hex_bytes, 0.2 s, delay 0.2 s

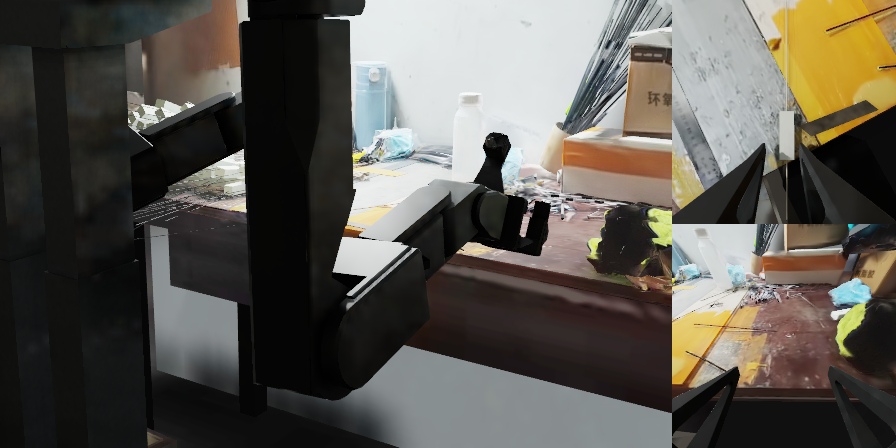R 228 334 1219, 51 37 78, 84 1 -55, 99. L -36 353 1430, 41 88 23, 48 0 -88, 38. Camera 384, 0 26 97, 100 -1 0

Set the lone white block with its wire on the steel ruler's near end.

80080080080080080002A7F58078357F78117F29CD
